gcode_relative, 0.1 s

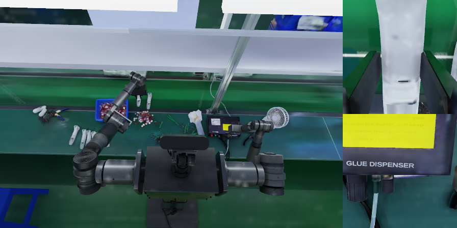R 376 -418 113, 30 0 -95, -2 -100 -1, 80. L 678 298 64, 11 0 -99, 2 -100 0, 26. Camera -174 49 1324, 49 -1 -87, 1 -100 2

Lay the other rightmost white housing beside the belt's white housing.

T2 G91 G1 X1.9 Y-1.4 Z-13.6 A-0.1 B0.0 C-1.7 S0.0
